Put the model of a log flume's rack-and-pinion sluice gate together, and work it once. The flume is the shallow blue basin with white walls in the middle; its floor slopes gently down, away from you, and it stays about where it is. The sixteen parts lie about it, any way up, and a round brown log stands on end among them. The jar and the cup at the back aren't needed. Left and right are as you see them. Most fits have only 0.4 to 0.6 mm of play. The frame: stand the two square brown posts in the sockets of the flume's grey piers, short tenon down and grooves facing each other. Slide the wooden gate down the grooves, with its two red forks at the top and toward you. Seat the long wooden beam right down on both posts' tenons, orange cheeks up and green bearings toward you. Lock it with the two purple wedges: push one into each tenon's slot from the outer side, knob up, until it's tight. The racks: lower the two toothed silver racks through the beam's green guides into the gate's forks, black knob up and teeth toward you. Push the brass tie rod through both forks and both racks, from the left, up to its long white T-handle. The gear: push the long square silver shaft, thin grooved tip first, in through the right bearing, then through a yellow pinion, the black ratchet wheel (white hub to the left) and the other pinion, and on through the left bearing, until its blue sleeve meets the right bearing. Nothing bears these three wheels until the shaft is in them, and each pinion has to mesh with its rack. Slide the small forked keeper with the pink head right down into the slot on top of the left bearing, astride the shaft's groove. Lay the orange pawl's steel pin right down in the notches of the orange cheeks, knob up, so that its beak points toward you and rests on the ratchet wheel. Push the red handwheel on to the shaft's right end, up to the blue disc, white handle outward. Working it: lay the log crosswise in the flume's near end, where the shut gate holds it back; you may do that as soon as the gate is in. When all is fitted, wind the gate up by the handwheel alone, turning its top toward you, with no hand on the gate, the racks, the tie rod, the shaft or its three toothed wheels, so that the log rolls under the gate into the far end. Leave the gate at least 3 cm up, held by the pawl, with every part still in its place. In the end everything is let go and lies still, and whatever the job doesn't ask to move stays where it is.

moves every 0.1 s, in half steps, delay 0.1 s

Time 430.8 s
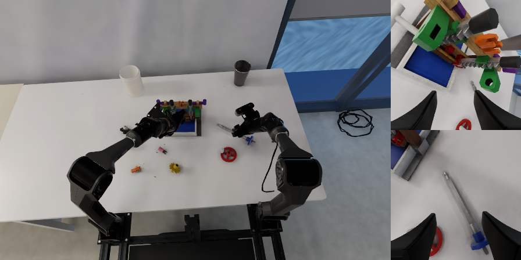C561 R547722374468587539583505556062 L480712377537576554571440536051

R553510472492464488500 L493510522511506506500
R547510469493466493500 L483510523508502506500
R546512467492466494500 L477508523505498506500
R544510469493466495500 L477508523504496504500
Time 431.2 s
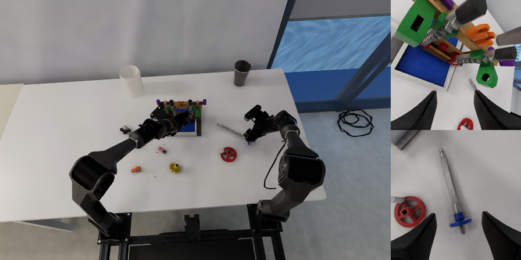C561 R556723371468589532573502569062 L481712377538575555573440531051

R531520475495472497500 L477508523504496504500
R518526481496478498500 L477508523504496504500
R509530486496482498500 L479506519
R505528485494484500500 L485502513
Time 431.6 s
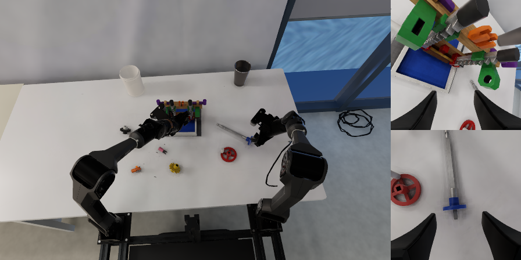C561 R562726368467591526562500579062 L480713378537575555574441530051

R502522487496490501500 L491500508
R496520490496494501500 L497502503
R493520493
R492522497
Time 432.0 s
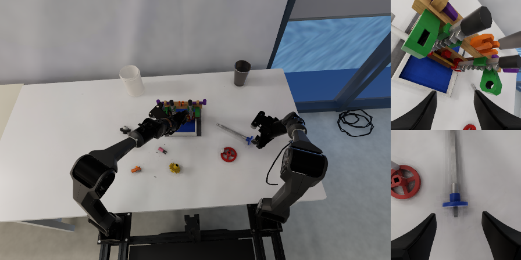C561 R563730367466591523557501582062 L479713379536574557574441531051

R490522498
R490520498
R487512498
R487508498
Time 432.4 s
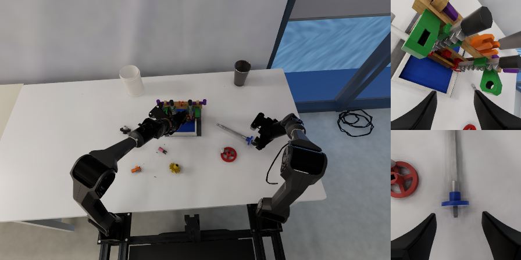C561 R563732367467592522557501582062 L479713379536574557574441531051

R489504497
R489504497
R490504495
R489504497
